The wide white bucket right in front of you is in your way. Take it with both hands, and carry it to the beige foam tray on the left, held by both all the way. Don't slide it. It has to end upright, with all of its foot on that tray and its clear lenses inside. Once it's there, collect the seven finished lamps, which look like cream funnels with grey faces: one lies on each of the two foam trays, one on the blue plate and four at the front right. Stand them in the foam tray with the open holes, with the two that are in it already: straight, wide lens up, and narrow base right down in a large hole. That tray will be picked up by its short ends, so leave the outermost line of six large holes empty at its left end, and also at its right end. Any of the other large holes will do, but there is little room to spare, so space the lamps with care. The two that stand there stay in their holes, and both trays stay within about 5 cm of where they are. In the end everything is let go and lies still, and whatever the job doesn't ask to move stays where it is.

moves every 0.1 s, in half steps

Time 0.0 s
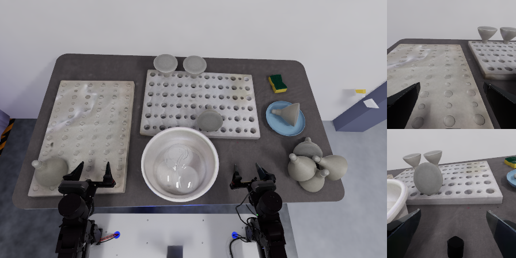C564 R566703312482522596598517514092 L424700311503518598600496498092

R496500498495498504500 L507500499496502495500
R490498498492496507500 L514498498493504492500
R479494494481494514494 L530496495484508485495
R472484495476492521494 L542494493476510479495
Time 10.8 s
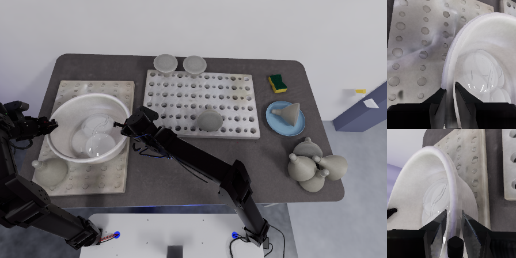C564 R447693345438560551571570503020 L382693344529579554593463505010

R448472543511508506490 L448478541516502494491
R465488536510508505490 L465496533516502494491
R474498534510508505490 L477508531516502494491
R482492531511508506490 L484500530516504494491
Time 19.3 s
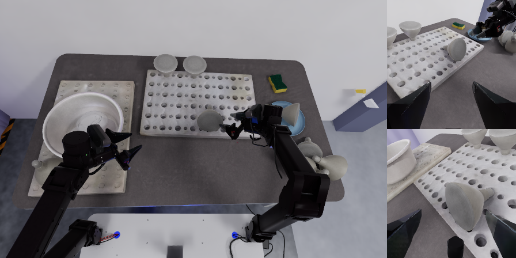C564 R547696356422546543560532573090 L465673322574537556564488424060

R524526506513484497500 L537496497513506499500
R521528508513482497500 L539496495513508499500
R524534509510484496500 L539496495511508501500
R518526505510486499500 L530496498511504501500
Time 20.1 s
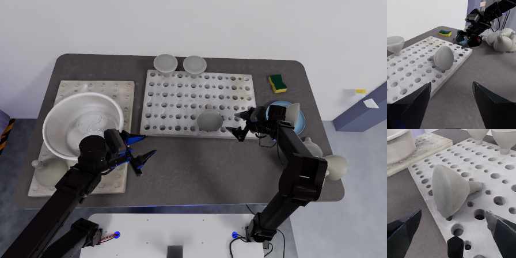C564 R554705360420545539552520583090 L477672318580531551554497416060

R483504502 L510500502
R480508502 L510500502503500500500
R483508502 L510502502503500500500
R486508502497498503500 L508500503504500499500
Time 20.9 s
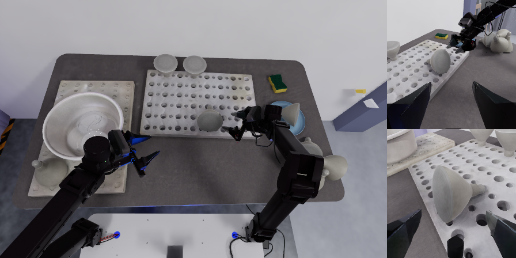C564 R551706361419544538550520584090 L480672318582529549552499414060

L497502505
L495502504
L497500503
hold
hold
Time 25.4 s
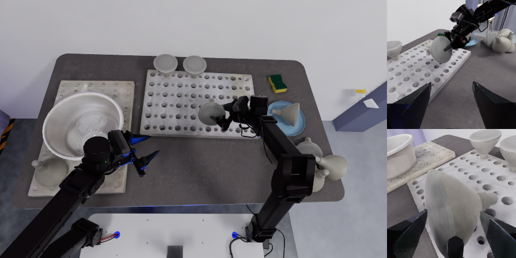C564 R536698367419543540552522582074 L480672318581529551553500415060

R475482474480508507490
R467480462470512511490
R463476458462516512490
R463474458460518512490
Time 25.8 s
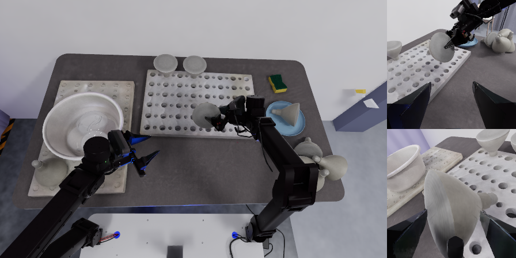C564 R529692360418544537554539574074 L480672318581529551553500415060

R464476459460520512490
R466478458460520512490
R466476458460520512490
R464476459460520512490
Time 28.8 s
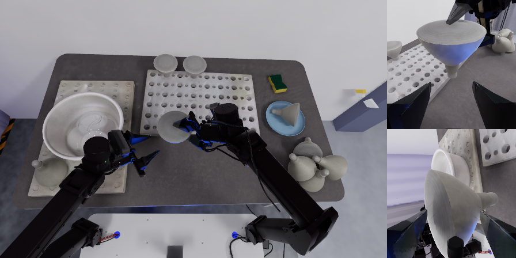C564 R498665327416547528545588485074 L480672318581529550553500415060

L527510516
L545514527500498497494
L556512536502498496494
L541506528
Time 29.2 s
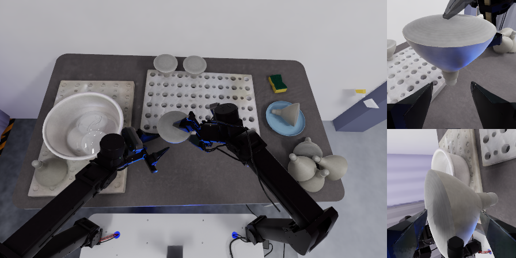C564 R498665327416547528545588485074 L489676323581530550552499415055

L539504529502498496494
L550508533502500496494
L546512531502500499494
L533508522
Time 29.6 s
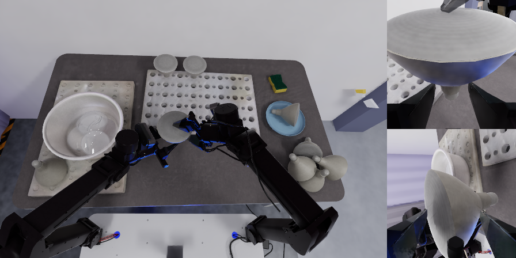C564 R498665327416547528545588485074 L497679328582530549552498415047

L518496514
L508496506
L503498503502498499460
L501496502502498499460
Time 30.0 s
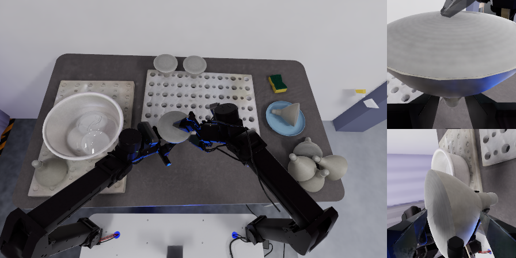C564 R498665327416547528545588485074 L498679329581529550553499415034

L501498502500500497468
L503498500500500497468
L503498500500500497468
R500500500500500500518
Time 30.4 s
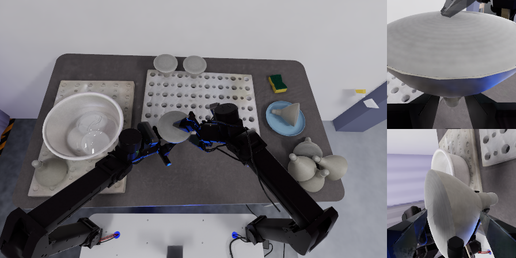C564 R498665327417548528545588485075 L498679330581529551553498415034

R500500500500500500518
R500500500500500500515
R500504497
R500504497
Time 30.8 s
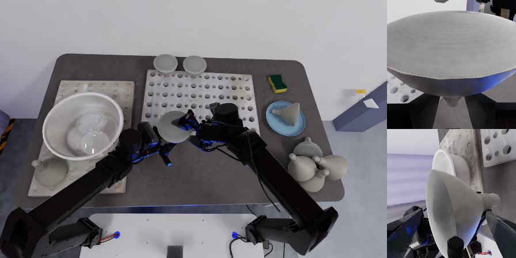C564 R498665327416547528545588486091 L498679329581528551553498415034

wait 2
R516494494
R530486489
R549476483
R559470480
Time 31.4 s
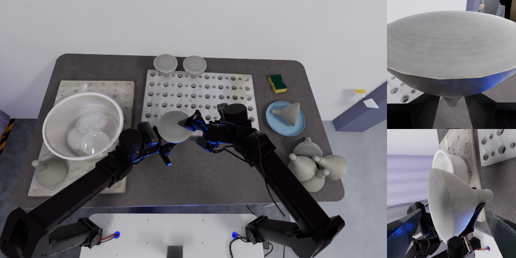C564 R505662325417547528545588484091 L498679329581528551553498415034

R554474482
R556492491497506505496 L501500507498498501490
R565510499495514510500 L503502513
R569514503495518510500 L505502517500494503490
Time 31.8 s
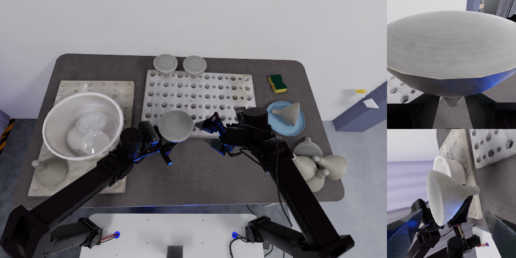C564 R517661323417545533540589480088 L499679331581529551554497416034

R565516507496520514494 L504504523498492504490
R565520510496520517494 L505502527498490504490
R564522513495522515500 L508504527495490504490
R564522513498522515494 L511508533494488505490
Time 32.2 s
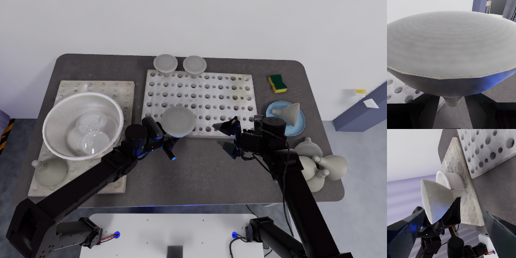C564 R531667325419539544529591471081 L501680336578532554558498418034

R564522513498522515495 L513510542494486505490
R563522511496522517500 L511512543495484507490
R565520510496522517495 L511512546495484507490
R566520509496522517495 L512512548495484507490
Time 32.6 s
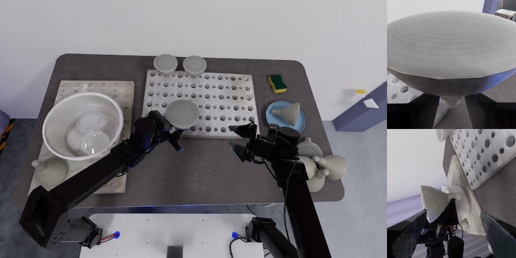C564 R544672327424533555514592464075 L503682344572536560565498424034

R563520508498520515500 L511512546494484505490
R562522504496520514495 L513514545492484507490
R565522501498522515495 L512516548494484508490
R562522498496522514500 L511516543495486507490
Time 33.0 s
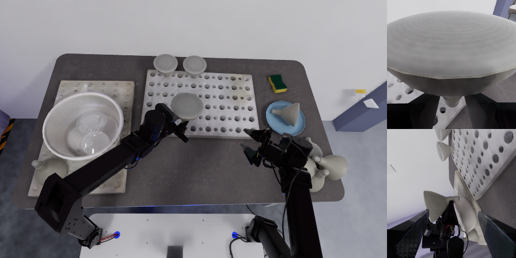C564 R557678328430529566500592460069 L507685353565540564571497429034

R563520496498522515500 L510520545495486507490
R566522493498522515500 L511522546494486505490
R560520493496520514500 L509522543495488504490
R559520488496520514495 L510524542497488505490
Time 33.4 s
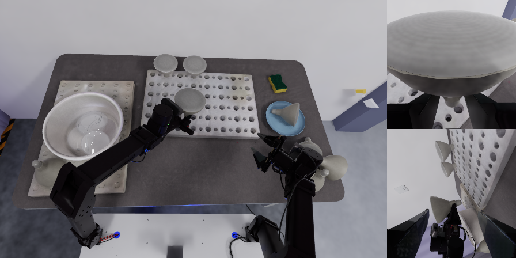C564 R569683326439525575485590458068 L509689361560544567576497435034

R562522486496522517495 L510524545497488505490
R558522484496520514500 L509524543497488505490
R558520481496520514500 L507528542497490505490
R560524477496522514500 L506530543497490505490
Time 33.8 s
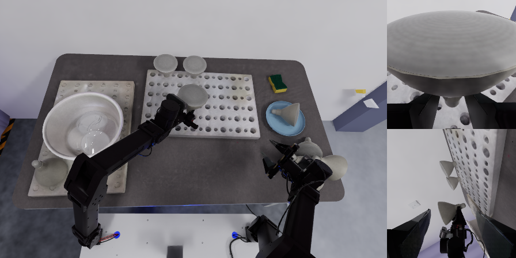C564 R581688323449522583470586459064 L512693369555546569579498439034

R555524478496520514500 L503528543495490504490
R555522475496520514500 L503530543495490504490
R559522470496522514500 L504530544497490505490
R555524468496520514500 L503532540497490505490
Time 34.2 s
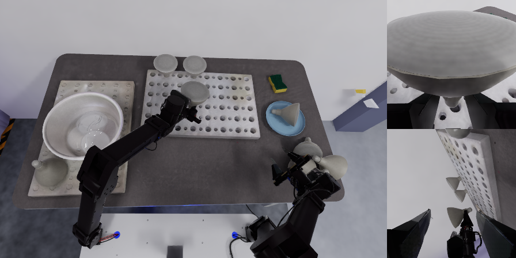C564 R593693318461521590455581462064 L514699376551549571582499442034

R553524467496520514500 L500534540497490505490
R555526465496520514500 L503534543498490504490
R552524465496520514500 L502534541497492503490
R553522467496520514500 L503536537497492503490
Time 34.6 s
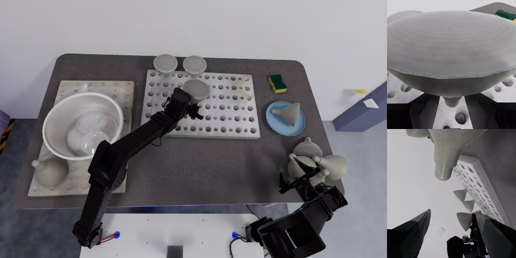C564 R605698312473522594442574466064 L516704384548550572584499445034

R555520465496520514500 L503536537498492504490
R553520467498520513500 L505536533498494504490
R546520473498518513500 L501530526498494504490
R541514480498516510500 L499524520497494503490
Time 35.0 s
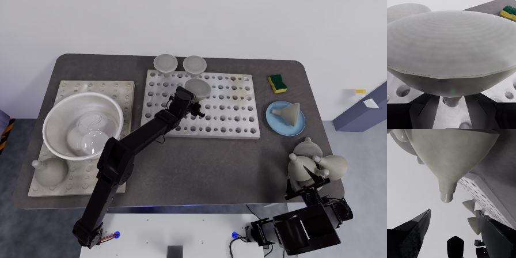C564 R615703306485523596431567473064 L517710389546551573585499447034

R535510485499514508500 L499518517
R530510489498512507500 L498516513
R526510490500510506500 L496516511
R515506492498506504500 L495512510
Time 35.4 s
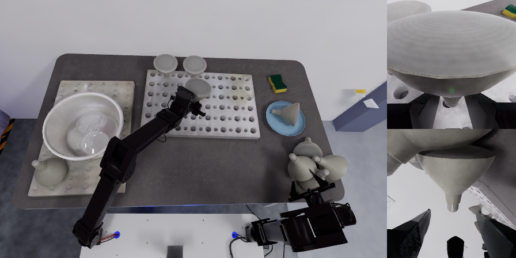C564 R620705304491523597427565478064 L518712390545551573585499448034

R507504502 L495512510
R501504510 L495514510
R500506516500502503500 L497516508
R500504516 L497516508
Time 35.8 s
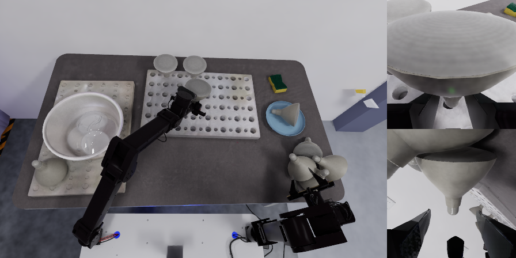C564 R620706306491523597427564478064 L518713391545552573585499448034

R503504516 L498512510
R504502510 L497510508
R501502504 L495510507
L494508505
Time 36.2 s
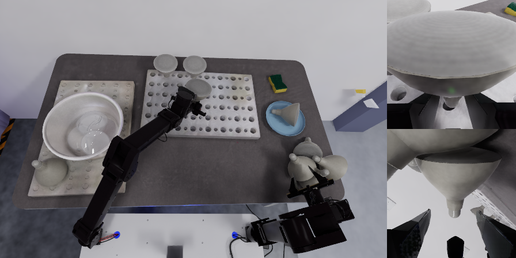C564 R620706308491523597426564478064 L519714392545552573585499448034

L495506504
L495506504
L495506504
L495504504
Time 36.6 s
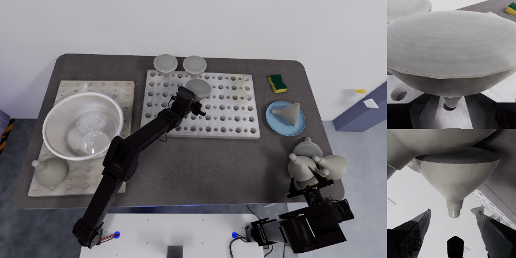C564 R620706308491523597426564478064 L519714392545552573586499448034

L496504501
hold
hold
hold
R499504514500500500493 L497510500500500503490
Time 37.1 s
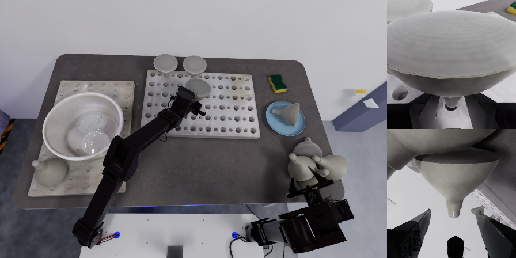C564 R620706308491523597426564478063 L518715392544552573586500449034

R497508530503498500493 L494520502
R497508548506498500488 L497524503
R496508559507498499491 L498524501
R501504550506500498492 L501518502
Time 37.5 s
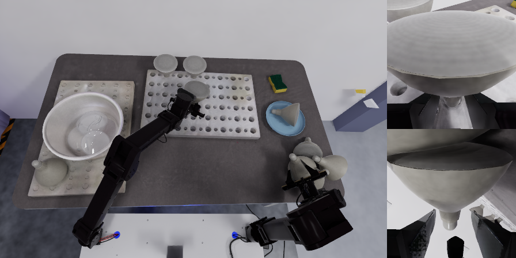C564 R618709317488521597426563477049 L517718393543553573586500449034

R503500537 L503514503
R504498520 L501516502507500496490
R504500507 L500514500512500495490
R503500500500502500460 L499506498522500489490
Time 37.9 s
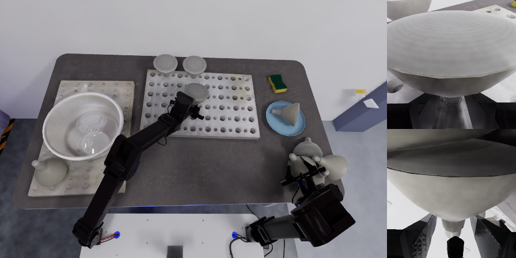C564 R618709320489520597426564479040 L517722392544548575586500449034

R502500499500500500460 L500500497528500483490
R498486504500500500467 L502492499527502485490
R495472510500500500467 L502490499520502490490
R494456511502500499467 L503488500513502494490
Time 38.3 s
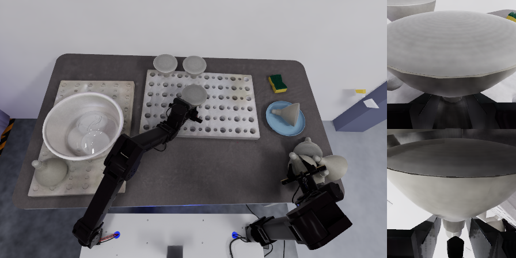C564 R618706321490521597426563479033 L517723392548534581586499449034

R497456508 L503492500506500498490
R498462507 L503496500
R500468506
R500474506
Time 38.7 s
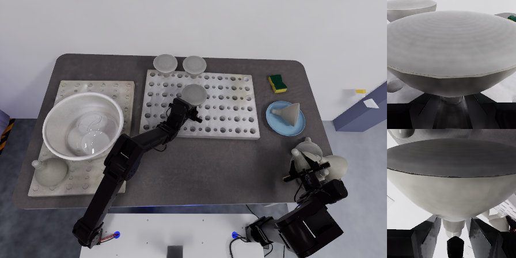C564 R617700322490520597426563479033 L517722392548533581586499450033

R501478504
R501480502
R501478502
R501478502
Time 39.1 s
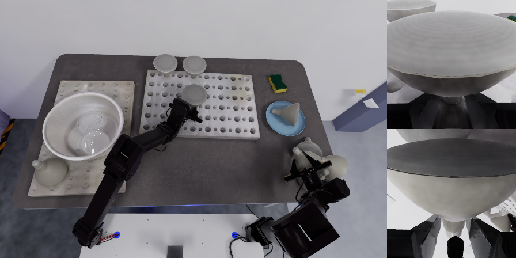C564 R617697323490521597425563479033 L517722392548533581586500449033

R503478503
R503482503
R501488502
R501490502
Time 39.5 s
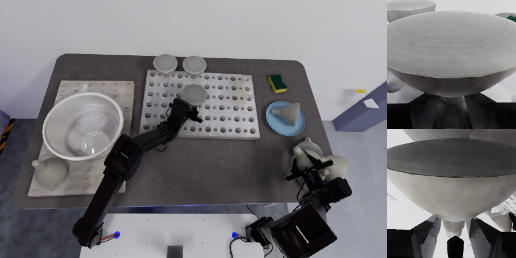C564 R617696323490521597425563479033 L517722392548533581586500449033

R503492500
R504492502
R504490502
R501492502
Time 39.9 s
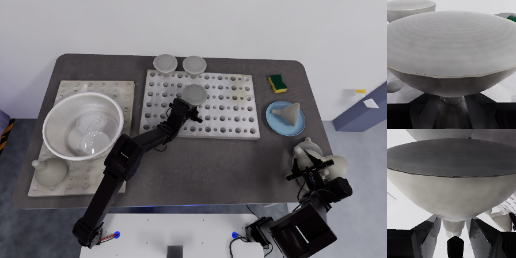C564 R617695323490520597425563479033 L517722392548533581586500449033

hold
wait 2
R492494509500498494490 L500500500500500500522
R482490519501496489490 L500500500500500500522
R469480535500494479490 L500500500500500500518
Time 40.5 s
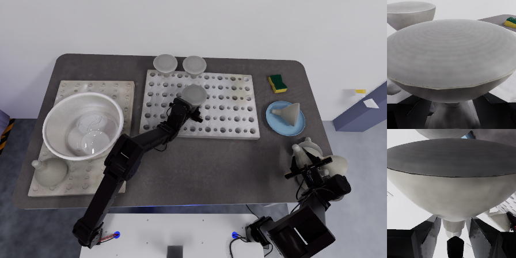C564 R614693325488520597429567477033 L517721392548532582586500449053

R460474546500494473490 L499504498
R468478539500496476490 L497508497
R469484540499496474490 L490504485
R466486549496494469490 L482498473
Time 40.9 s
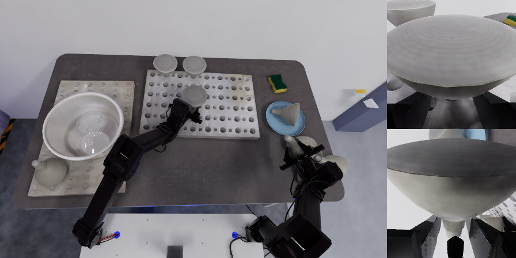C564 R606689334486522596443578474033 L516722390548534581586500449054

R472488538499496474490 L486490478
R481496533499498474490 L479476467
R482500540499496472490 L471474448
R482498540500494473490 L472470450
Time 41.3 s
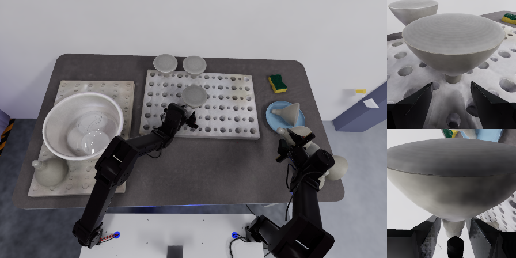C564 R601688341485525596458586471033 L511719382548534581586500449054

R486502536500496473490 L466460461
R486506536501496470490 L454458463
R486504539502494469490 L447456467
R489504539502494469490 L444454472
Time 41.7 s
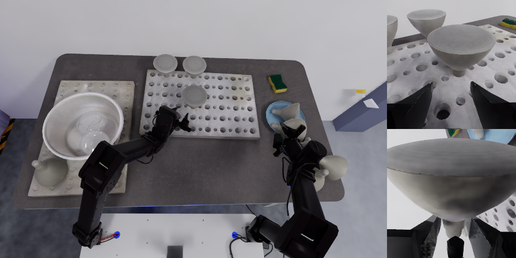C564 R597689348483528595474591468033 L502712375546533582587500451054

R490504538503496470490 L444454475500500500500
R492506536502496472490 L442452479
R497504527501498477490 L460470485
R496502525501498477490 L460474482
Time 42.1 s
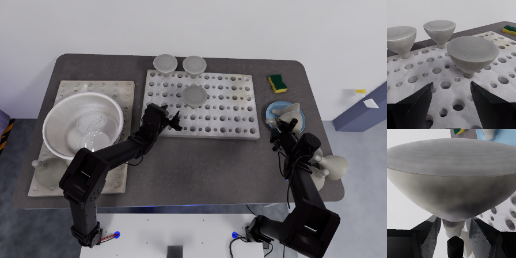C564 R595691354484530594489594468033 L492703372546532583587500451054

R492506531502496475490 L452470476
R489508536502494472490 L442456476
R494506527503496479490 L460468485
R495502528503498479490 L462476480496502501505
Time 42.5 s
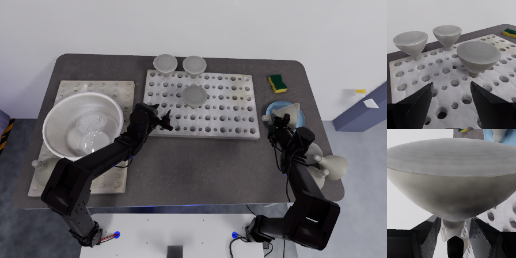C564 R593692359483532593503595468033 L483696369546532583587500452055

R494504532502496475490 L451474474496500501505
R490506538502494472490 L439460473
R496506525501498477490 L459472480
R496508525500498479490 L460478476496500501500
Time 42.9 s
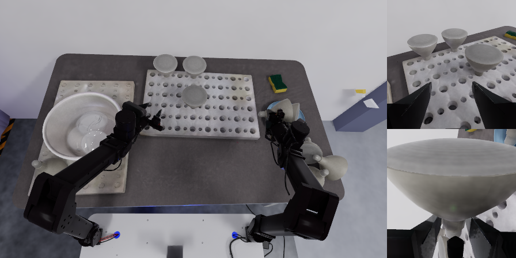C564 R591693365484534593517594469033 L474689365545532583588500453059

R494508532502496475490 L451480468494498502500
R489510536500494473490 L440468468496496501500
R493508525500498479490 L458480476
R494506524500498479490 L458486473494498500500
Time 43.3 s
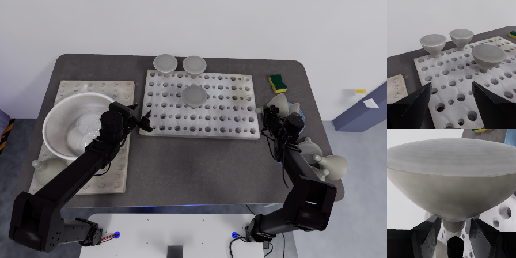C564 R588695370484535592530591471033 L464684360542534584590500456059

R494510529500498476490 L447488464494494500500
R491512535500496473490 L437478459494492500500
R494510527500496479490 L458486470497496500500
R496508525500496479490 L460492469494494500500
